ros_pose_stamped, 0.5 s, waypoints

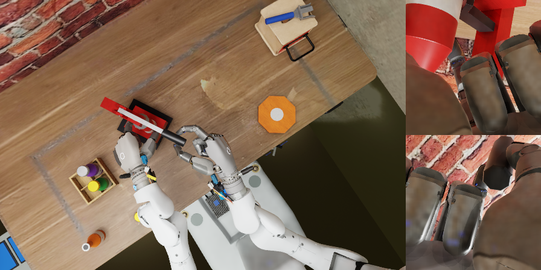R 515 21 278, 74 64 -20, -66 75 -1, 20, tips -63 -147 230, -61 -177 232, -33 -144 134, -12 -146 130, 7 -153 122. L 623 84 119, 34 -54 -77, 85 53 0, 41, tips -58 138 219, -58 192 221, -24 149 122, -4 151 119, 16 156 110. Camera 450 -7 979, 6 -5 -100, -55 -83 1
right_pose: {position: {x: 0.5149, y: 0.0207, z: 0.2783}, orientation: {x: -0.275, y: 0.723, z: 0.219, w: 0.594}}
right_gripper: {position: 0.0205}
right_thumb: {thumb_x: -0.0633, thumb_y: -0.1468, thumb_z: 0.2302}
right_index: {index_x: -0.0613, index_y: -0.1770, index_z: 0.2316}
right_middle: {middle_x: -0.0332, middle_y: -0.1436, middle_z: 0.1338}
right_ring: {ring_x: -0.0125, ring_y: -0.1461, ring_z: 0.1302}
right_little: {little_x: 0.0068, little_y: -0.1528, little_z: 0.1220}
left_pose: {position: {x: 0.6231, y: 0.0843, z: 0.1186}, orientation: {x: 0.456, y: 0.822, z: -0.164, w: 0.300}}
left_gripper: {position: 0.0414}
left_thumb: {thumb_x: -0.0579, thumb_y: 0.1383, thumb_z: 0.2193}
left_index: {index_x: -0.0581, index_y: 0.1922, index_z: 0.2207}
left_middle: {middle_x: -0.0244, middle_y: 0.1485, middle_z: 0.1217}
left_ring: {ring_x: -0.0036, ring_y: 0.1508, ring_z: 0.1185}
left_little: {little_x: 0.0160, little_y: 0.1562, little_z: 0.1101}

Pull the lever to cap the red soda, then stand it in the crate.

right_pose: {position: {x: 0.5186, y: 0.0242, z: 0.3266}, orientation: {x: -0.279, y: 0.800, z: 0.205, w: 0.490}}
right_gripper: {position: 0.0083}
right_index: {index_x: -0.0616, index_y: -0.1776, index_z: 0.2318}
left_pose: {position: {x: 0.6087, y: 0.0761, z: 0.1231}, orientation: {x: 0.456, y: 0.822, z: -0.163, w: 0.299}}
left_gripper: {position: 0.0287}
left_thumb: {thumb_x: -0.0580, thumb_y: 0.1381, thumb_z: 0.2193}
